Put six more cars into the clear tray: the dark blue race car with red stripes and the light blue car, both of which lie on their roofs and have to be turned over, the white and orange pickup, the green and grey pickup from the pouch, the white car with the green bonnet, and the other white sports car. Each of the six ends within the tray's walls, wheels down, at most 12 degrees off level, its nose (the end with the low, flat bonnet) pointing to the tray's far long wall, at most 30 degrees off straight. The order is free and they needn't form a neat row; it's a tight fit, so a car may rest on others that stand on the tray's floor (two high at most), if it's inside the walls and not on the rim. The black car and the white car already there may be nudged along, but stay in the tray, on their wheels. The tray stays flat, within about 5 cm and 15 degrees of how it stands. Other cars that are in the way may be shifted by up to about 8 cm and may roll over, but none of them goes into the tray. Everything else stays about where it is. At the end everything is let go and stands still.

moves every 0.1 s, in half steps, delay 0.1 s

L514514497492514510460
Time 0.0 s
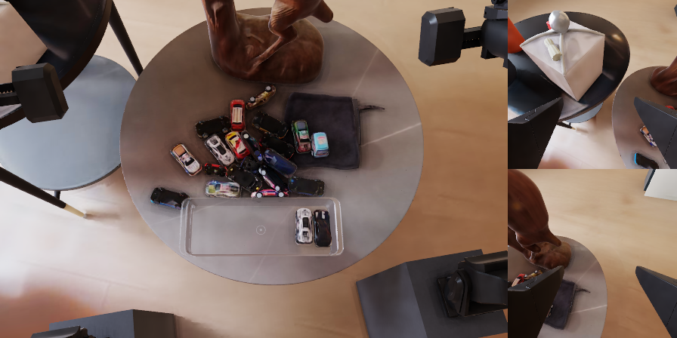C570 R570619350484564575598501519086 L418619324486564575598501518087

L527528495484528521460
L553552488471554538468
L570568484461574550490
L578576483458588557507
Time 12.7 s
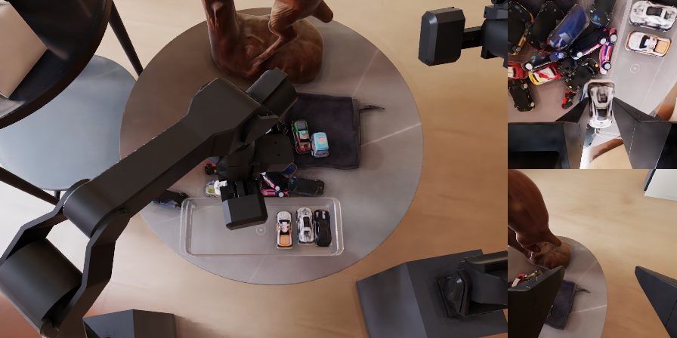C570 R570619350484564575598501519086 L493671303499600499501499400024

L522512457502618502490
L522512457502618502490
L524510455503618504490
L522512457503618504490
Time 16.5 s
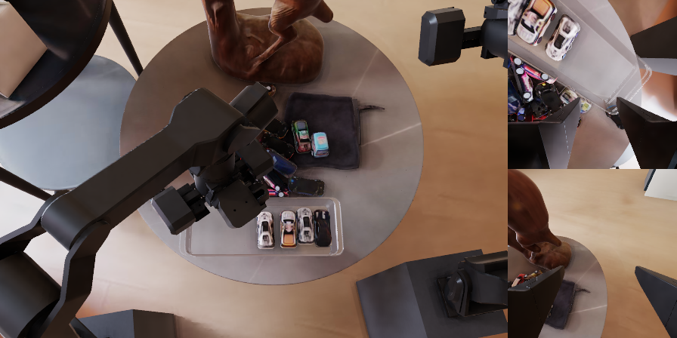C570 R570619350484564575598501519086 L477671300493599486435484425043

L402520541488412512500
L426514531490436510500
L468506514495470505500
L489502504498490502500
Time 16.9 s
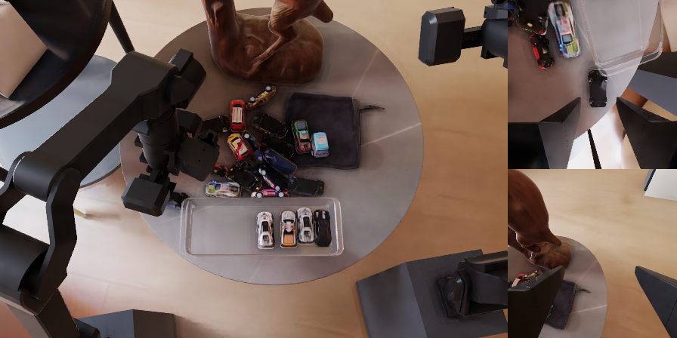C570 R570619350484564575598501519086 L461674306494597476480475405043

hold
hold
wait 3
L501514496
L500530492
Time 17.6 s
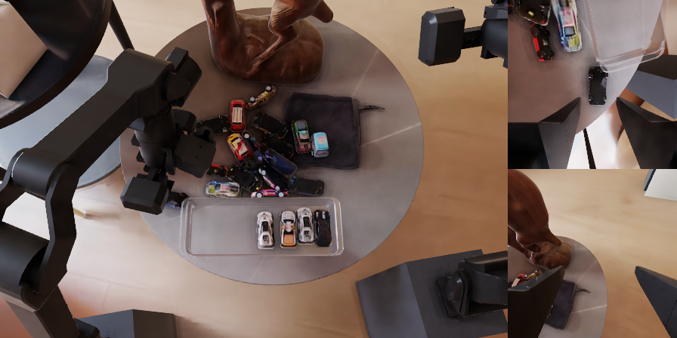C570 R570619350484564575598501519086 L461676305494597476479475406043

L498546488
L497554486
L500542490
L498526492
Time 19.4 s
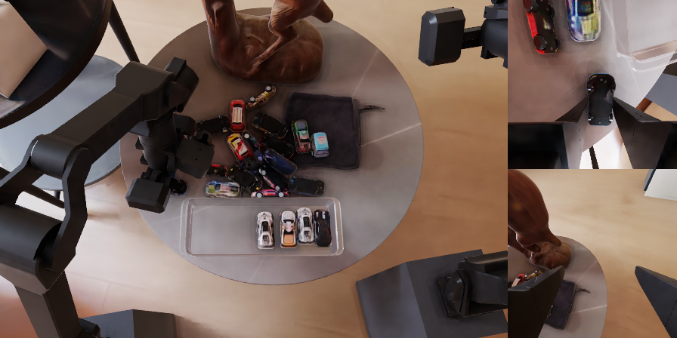C570 R570619350484564575598501519086 L460686310494597476479475405024

L499500504500500500515
L498500502500500500515
hold
hold
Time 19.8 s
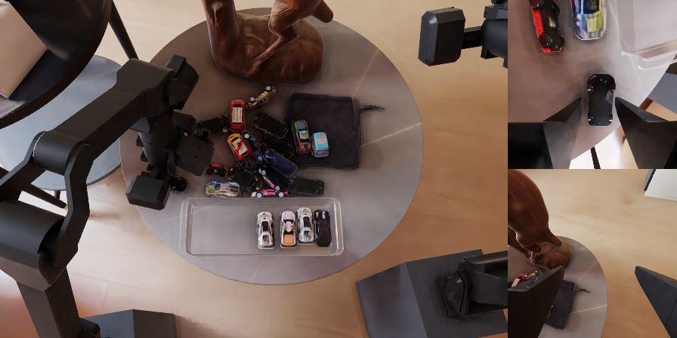C570 R570619350484564575598501519086 L460686311494597476479475405038

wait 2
L501490504
L501480504
L502466508504494501500
L502456508507486503500
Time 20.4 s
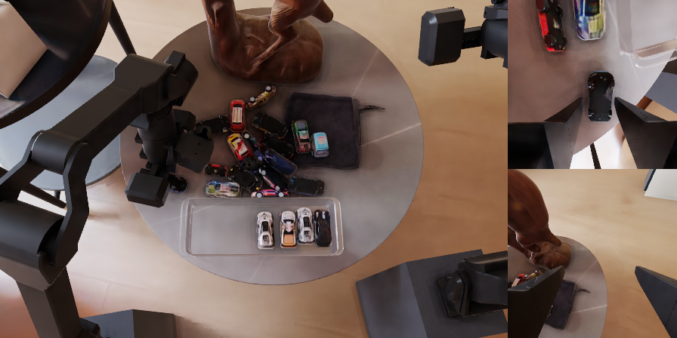C570 R570619350484564575598501519086 L460682311494597476480476405038

L503462504517456503540
L500474498523430506540
L497490494527408503531
L498494492530398498510
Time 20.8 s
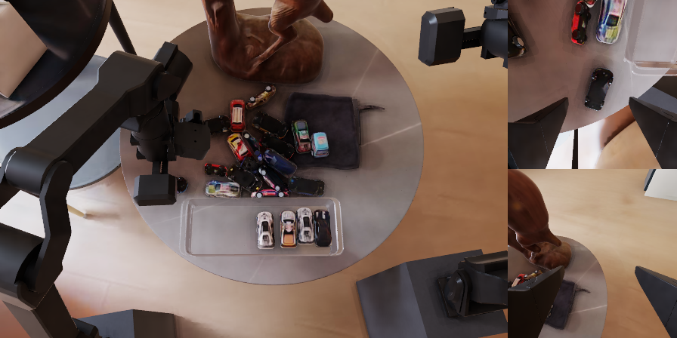C570 R570619350484564575598501519086 L460676311497599489522490403083

L498496490531394492500
L498494492530394488500
L498494490527400483500
L496496491524404477500
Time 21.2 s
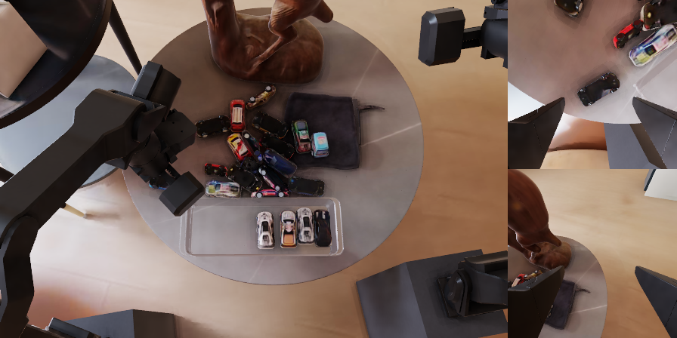C570 R570619350484564575598501519086 L459675310503599511582504443083

L499498494519428480500
L499498496511450486500
L500498498507476493500
L500500498502492498500
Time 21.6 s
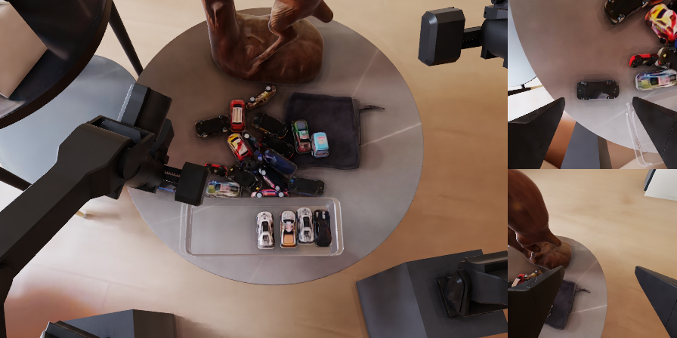C570 R570619350484564575598501519086 L459675309506597523598499479083

hold
hold
hold
hold
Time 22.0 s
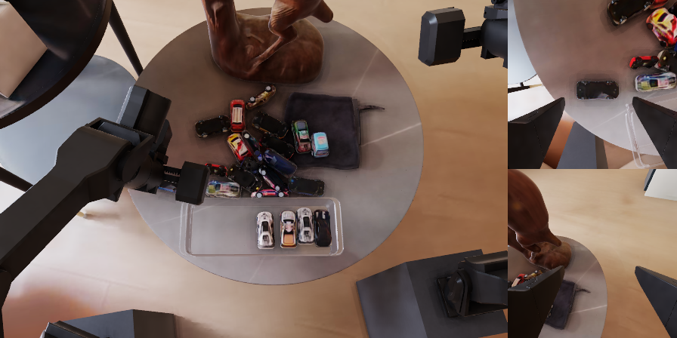C570 R570619350484564575598501519086 L459675309506597523598499478083

L500516502
L503530504
L501548506502498502500
L504554509
L502544508
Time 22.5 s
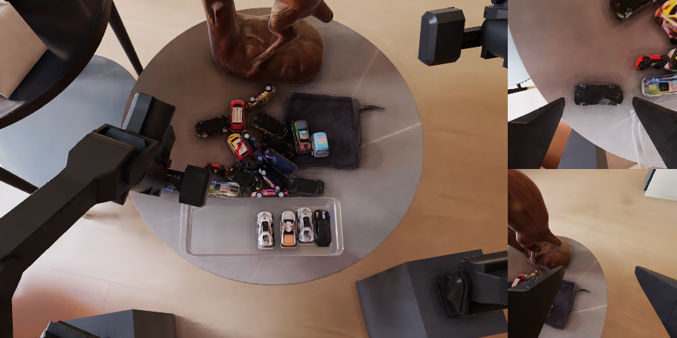C570 R570619350484564575598501519086 L460683310505597524598500478083

L502526508
L501512504500500500460
L500504500500500500460
L502502498500500500460
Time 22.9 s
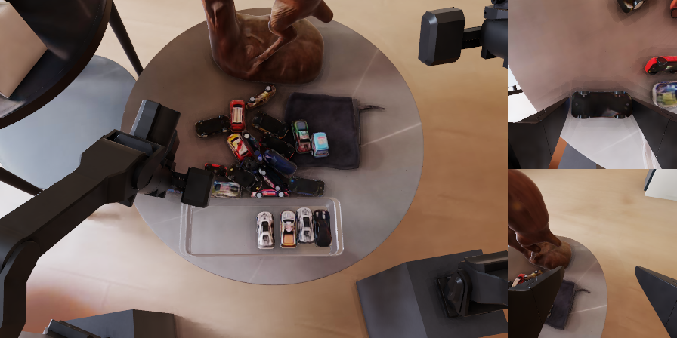C570 R570619350484564575598501519086 L460687311505597524598500479069

L502502498500500500460
L500500498500500500460
L500502498500500500460
hold
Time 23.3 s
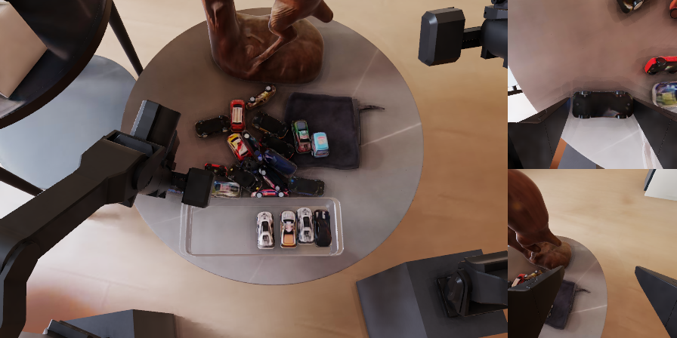C570 R570619350484564575598501519086 L460687311505597524598500479069

hold
hold
L498484500
L500468500
L502438500
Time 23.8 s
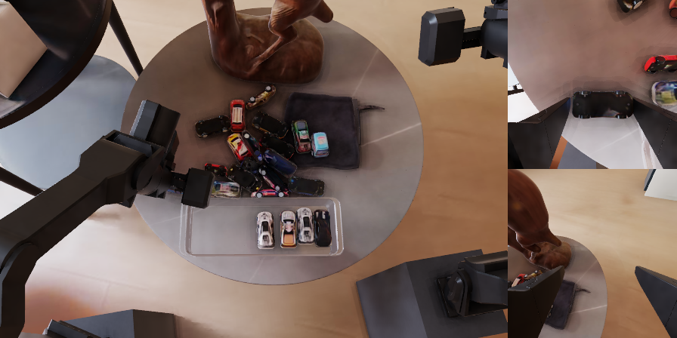C570 R570619350484564575598501519086 L460684310505597524598500479069

L504418499502500498490
R486506482505494503460 L528416486516490479490
R471510465509488504460 L550428472529478462490
R446524433516474509474 L574438453535472438490
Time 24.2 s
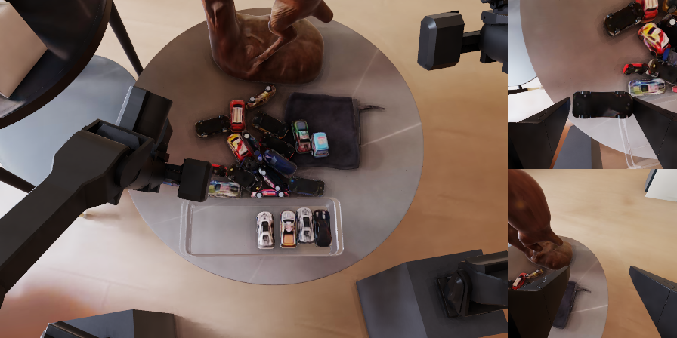C570 R567620346480561577597502523050 L465669308515593534598490485069

R430530412523464512500 L585438447536472422490
R420534401523456516509 L593440441528478411490
R419534399523454516500 L592438439521486406490
R421532397523452516500 L592436437508498403490
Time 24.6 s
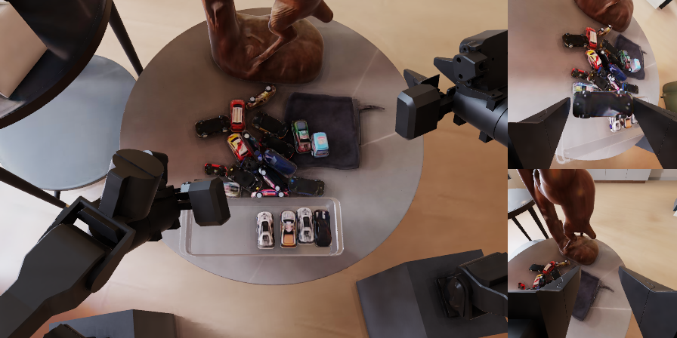C570 R552626328453545576587506550045 L482658297552564556580440495069

R419534396523448516500 L590434438501506400490
R421532397522446518500 L588434438493518402490
R421532395520442521500 L587436436488526405490
R423530395520440521500 L567448448488526427490
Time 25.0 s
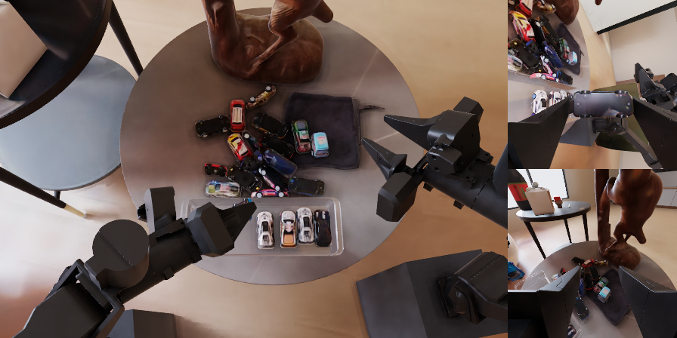C570 R536632307423527558561506579045 L501646285585518549524403494069

R422530393520440521500 L547462460490522447490
R423532395519440523500 L523478483495512474490
R425532396517440523500 L507492493498504492490
R444524419512454518500
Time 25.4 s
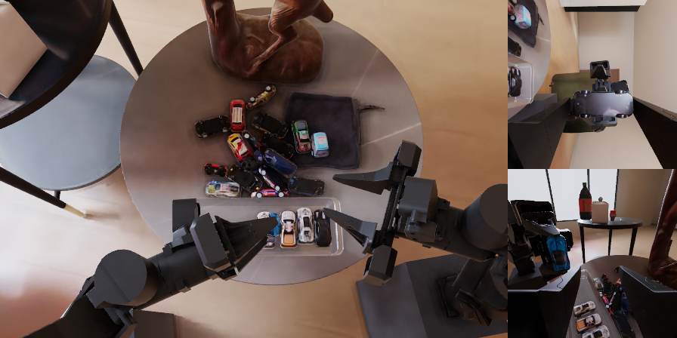C570 R521637286403505523523500597045 L507641281591501540501400499069

R458518441509468513500
R481510473503486506500
R494506491
hold
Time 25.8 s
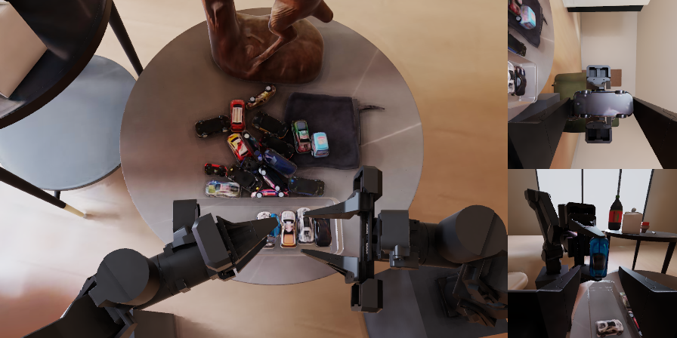C570 R516641278400502509509499600045 L507641280591500541501400499069

hold
hold
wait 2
R486500501
R472498501500498500500
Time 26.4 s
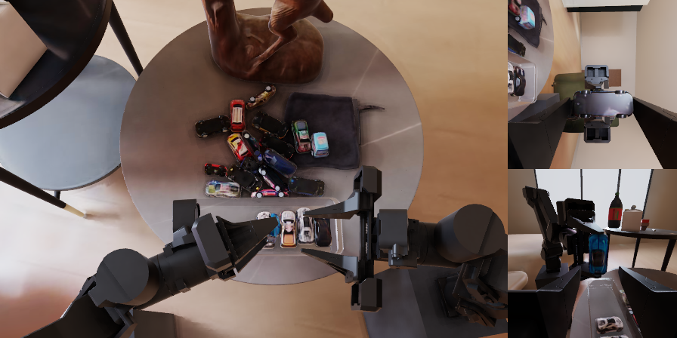C570 R515640278400500509509498600045 L507641280591500541501400499069

R456490502
R448494506
R458494506
R474496505
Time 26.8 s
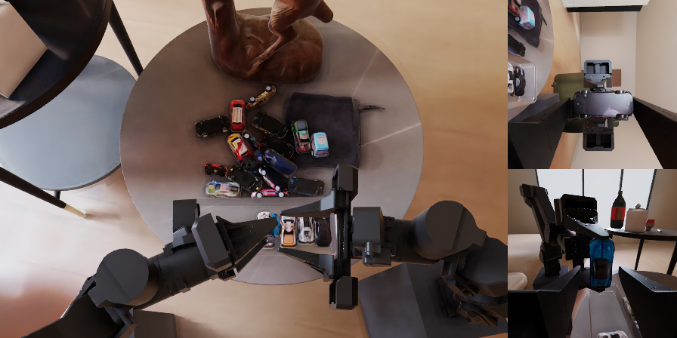C570 R506640279400501508508498600045 L507641280591500541501400498069

R488498502500500500460
R496498501500500500460
R498498500500500502469
R500498502500500502477
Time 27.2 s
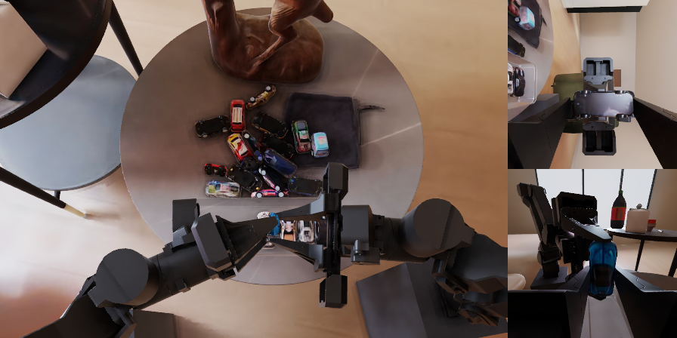C570 R505640279400501508508498600023 L507641281591500541501400498069

R500500500500500500477
R500498500500500500477
hold
hold
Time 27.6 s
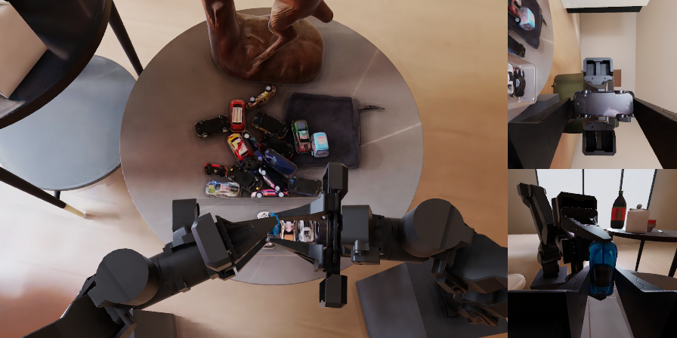C570 R505640279400501508507498600023 L507641281591500541501400498069

L500500500500500500518
L500500500500500500518
L500500500500500500517
hold
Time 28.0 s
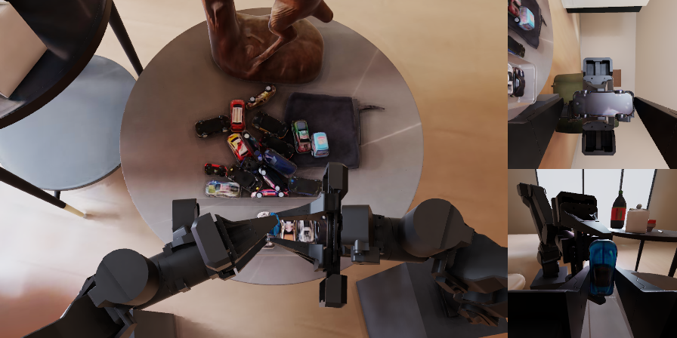C570 R505640279400501508508498600023 L507641281591500541501400498087

L486500492
L471502487
L437502488508490511500
L412500488516482519500
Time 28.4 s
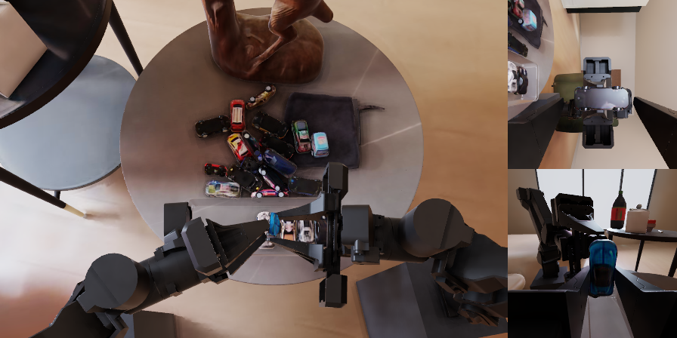C570 R505640279400501508508498600023 L501639279590499543501400496085

R494510503486502489490 L385504508529462545500
R489520508469504477490 L368494525541450563500
R482536514443512458490 L358490534540446582500
R477548519424520445490 L356488534535446587500
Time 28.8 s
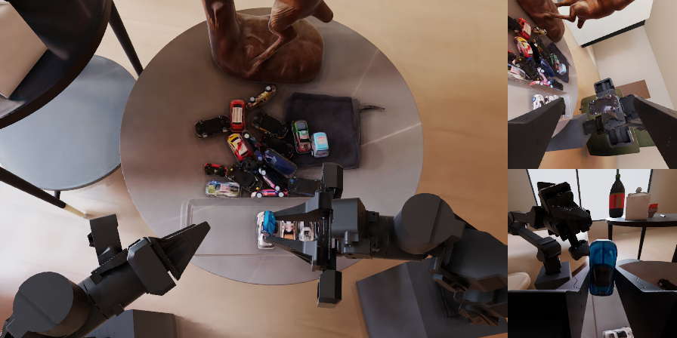C570 R503643281402517509512516598023 L476638282570518569544413479085

R476556521418530436490 L358490534522450592500
R476560521422536434490 L356492534512450593500
R477558517430544432490 L357488532496460596500
R483564516436548431490 L357490532484464595500
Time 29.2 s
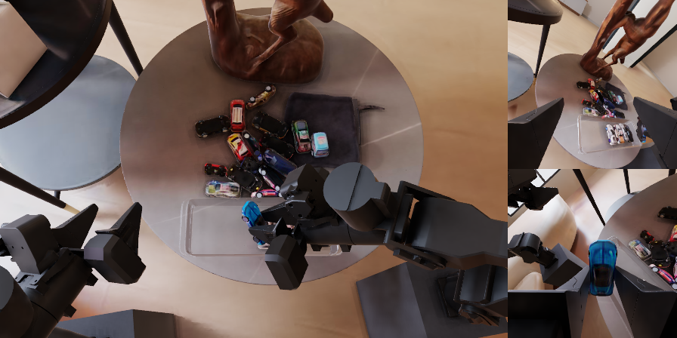C570 R498656284425566509551549570023 L446636289522542588592461496085

R485562515446554429490 L388490524481476573500
R487562515451556428490 L418494516482484552500
R488562512462558428490 L459498508488494525500
R488560512470558428490 L486500503496498509500
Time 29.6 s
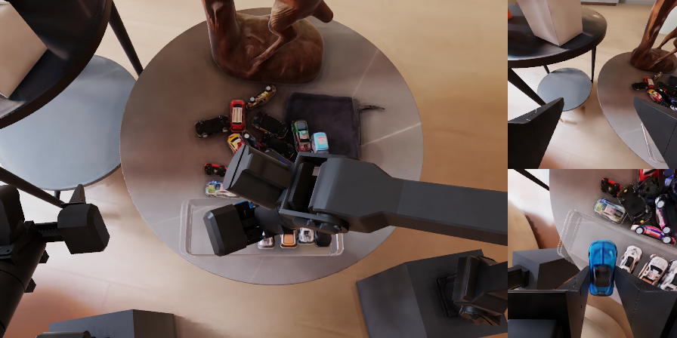C570 R496668287470595502592529526023 L429635292492556583600500509085

R490542510483546444490
R493530507492532459490
R497516505498516480490
R498506500499506494490
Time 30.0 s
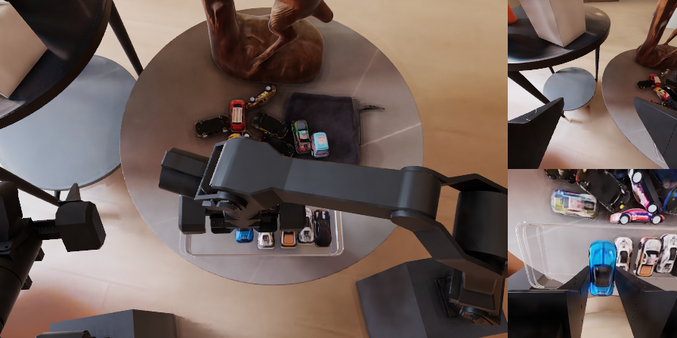C570 R495675289501600498600499501023 L429635292492556583600500509085

hold
hold
hold
R496516501
R494534501
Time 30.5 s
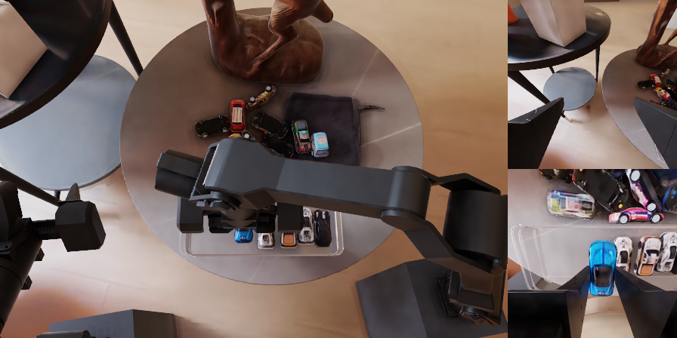C570 R494676289501600499600499501023 L429635292492556583600500509085

R496548501
R498556500
R508538500
R518518499
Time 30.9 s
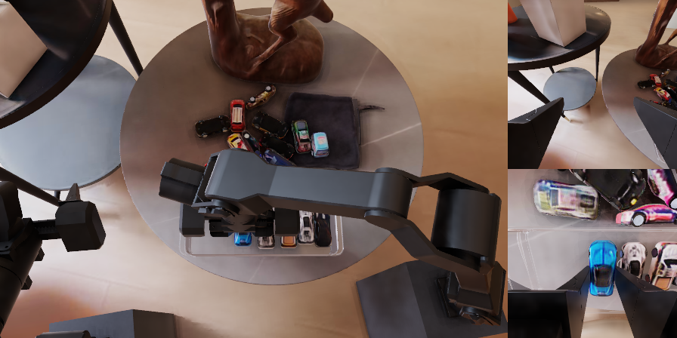C570 R494686289501600499600499501023 L429635292492556583600500509085

R520504500
R517502503
R508500500502500502514
R504500499502500500511
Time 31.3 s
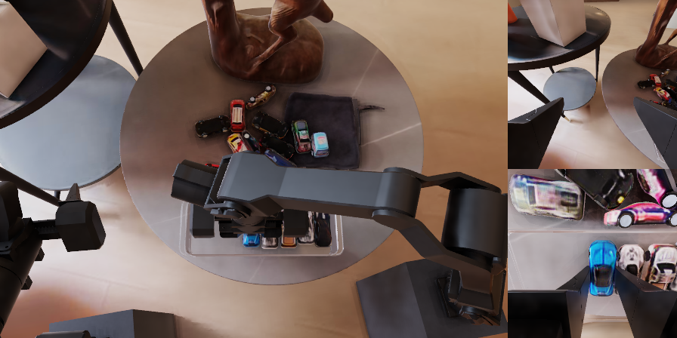C570 R498686289501600499600499501023 L429635292492556583600500509085

R502500498500500500511
hold
hold
hold
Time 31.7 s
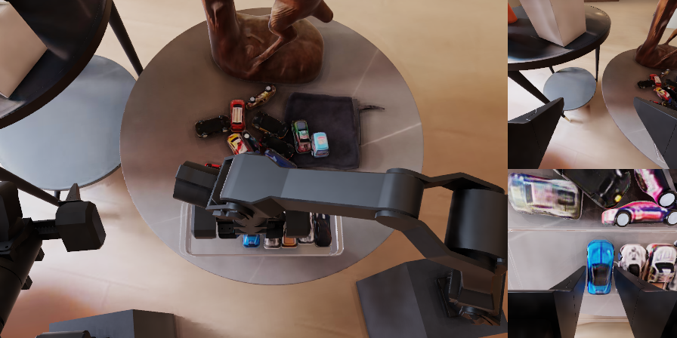C570 R498686289501600499600499501033 L429635292492556583600500509085

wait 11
R500486500
R500472500
R502448500
R504430501
R527438521491500496540
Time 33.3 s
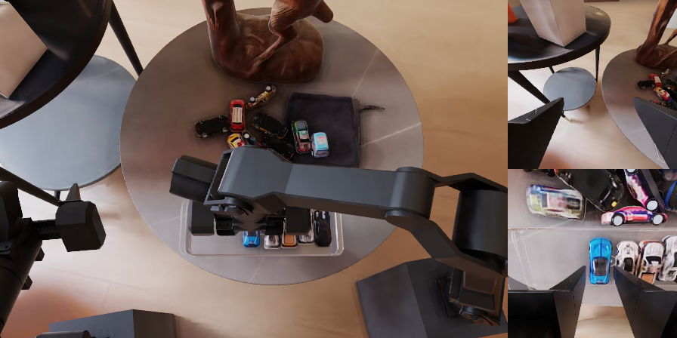C570 R498677289500600499600500501033 L429635292492556583600500509085

R544456540482502493540
R572480566472506491529
R584492577464508495507
R589510583462512501500
